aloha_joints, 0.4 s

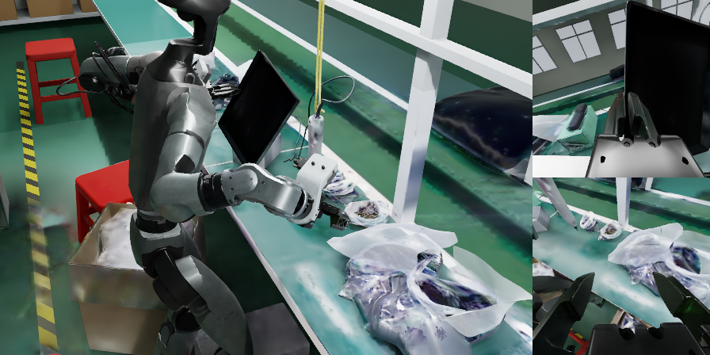R joints 23 -52 -61 -9 29 34 82, 172 -343 191, 67 42 -61, 49 -87 -5, 82. L joints 60 49 13 -51 -20 -27 18, 186 201 225, 99 -12 4, -10 -96 -27, 5. Camera -209 -1061 746, 30 80 -51, 93 -36 0
[1.039, 0.850, 0.232, -0.889, -0.355, -0.476, 0.307, 0.06, 0.406, -0.907, -1.057, -0.158, 0.502, 0.597, 1.427, 1.00]

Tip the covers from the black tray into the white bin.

[1.003, 1.078, 0.048, -0.880, -0.691, -0.345, 0.273, 0.00, 0.406, -0.907, -1.057, -0.158, 0.502, 0.597, 1.427, 1.00]
